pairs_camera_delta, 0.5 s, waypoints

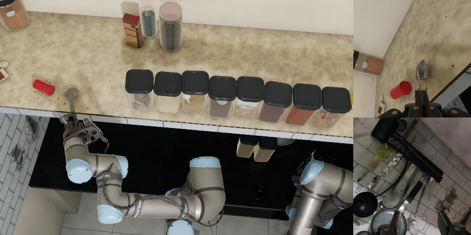R 688 197 1901, 38 -90 21, 71 13 -70, 50. L -383 -8 1422, -25 -58 77, 50 60 62, 2. Camera 2228, 0 -46 -89

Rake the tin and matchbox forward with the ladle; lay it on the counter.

R: position x=+0 y=+0 z=+0 grip=+1 | L: position x=+7 y=+5 z=-11 rotation rx=+0.3 ry=-0.1 rz=-0.5 grip=-2
